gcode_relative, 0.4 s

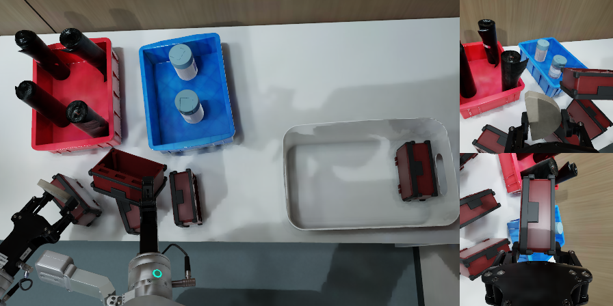R 549 3 210, 79 24 -57, 60 -12 79, 46. L 539 167 193, 84 -38 -39, -31 -92 24, 45. Camera 459 -194 861, 25 10 -96, 4 -100 -9

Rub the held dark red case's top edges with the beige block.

T1 G91 G1 X0.7 Y1.5 Z-3.3 A-3.7 B-11.3 C3.3 S0.1
T2 G91 G1 X7.5 Y-3.2 Z22.4 A-5.7 B13.0 C5.8 S40.7
